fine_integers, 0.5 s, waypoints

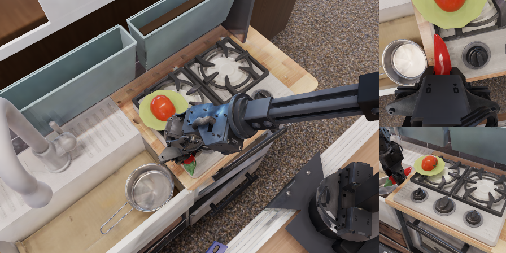R 238 129 49, 15 -3 -99, -23 -97 -1, 23. Camera 84 252 550, 34 -29 -89, -65 -76 1
23765,12852,4864,31019,-3569,2418,2276

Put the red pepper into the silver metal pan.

24057,18359,4877,31292,-6770,-1683,1184
